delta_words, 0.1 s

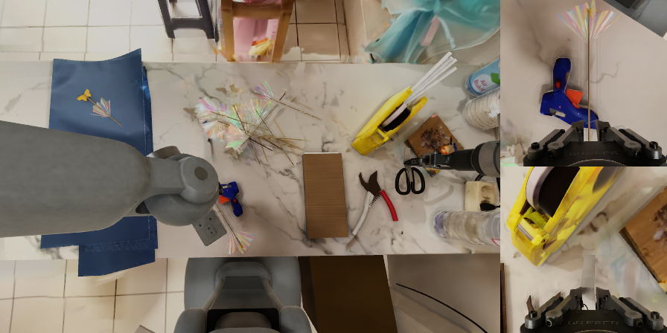R 469 651 113, -21 97 12, 98 21 -5, 17. L -86 623 16, 1 100 -1, -85 0 -53, 16. Camera 720, 3 99 15, 100 -3 0

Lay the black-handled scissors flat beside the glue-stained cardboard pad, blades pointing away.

R right 18 down 38 near 1 tipnear 1 tipright 1 close 17 L right 0 tipaway 0 open 1
